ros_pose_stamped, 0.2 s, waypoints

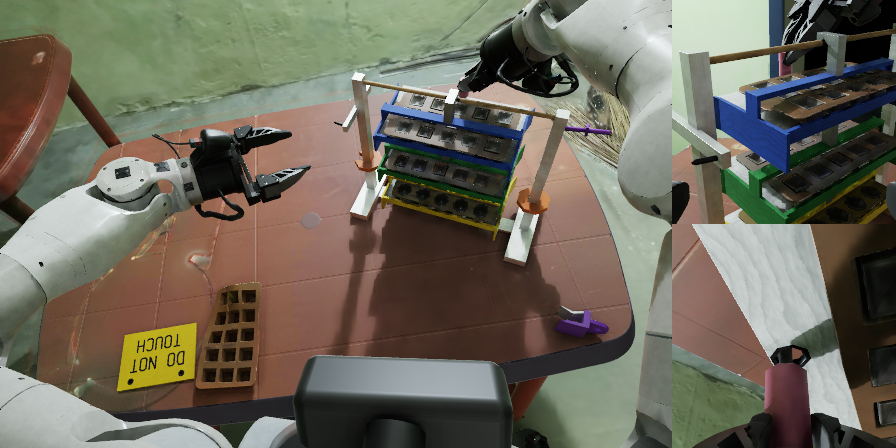R 664 -95 291, 36 49 -79, -80 60 0, 17. L 504 188 293, 47 -86 -18, -88 -48 0, 82. Camera -4 -11 851, 54 17 -82, 9 -99 -14
right_pose: {position: {x: 0.6643, y: -0.0952, z: 0.2906}, orientation: {x: -0.424, y: 0.846, z: 0.145, w: 0.287}}
right_gripper: {position: 0.0168}
left_pose: {position: {x: 0.5040, y: 0.1879, z: 0.2926}, orientation: {x: 0.661, y: -0.393, z: 0.551, w: 0.326}}
left_gripper: {position: 0.0821}

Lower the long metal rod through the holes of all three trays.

right_pose: {position: {x: 0.6633, y: -0.0942, z: 0.2846}, orientation: {x: -0.422, y: 0.847, z: 0.146, w: 0.288}}
right_gripper: {position: 0.0000}
left_pose: {position: {x: 0.5045, y: 0.1877, z: 0.2928}, orientation: {x: 0.661, y: -0.392, z: 0.552, w: 0.325}}
left_gripper: {position: 0.0824}
